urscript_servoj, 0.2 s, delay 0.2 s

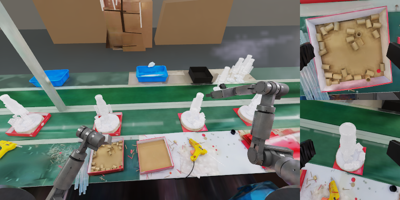R joints 133 -66 -76 -98 19 102 -15, 706 -419 422, 68 21 -70, 29 -96 0, 96. L joints 74 100 -76 -95 21 101 -25, 496 317 165, 31 0 -95, 0 -100 0, 96. Torso joints 204. Base. Camera 61 1 975, 73 0 -69, 0 -100 0
servoj([2.3225, -1.1507, -1.3277, -1.7108, 0.3268, 1.7725, -0.2614]) # right
rq_move(0) # right
servoj([1.2842, 1.7459, -1.3278, -1.6654, 0.3735, 1.7632, -0.4445]) # left
rq_move(0) # left
set_torso([0.204])
set_base([0.000, 0.000, 0.0000])

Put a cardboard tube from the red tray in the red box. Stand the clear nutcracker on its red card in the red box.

servoj([2.3197, -1.1669, -1.3502, -1.6306, 0.3019, 1.6862, -0.2695]) # right
rq_move(46) # right
servoj([1.3023, 1.7609, -1.3759, -1.6123, 0.3683, 1.7722, -0.5024]) # left
rq_move(175) # left
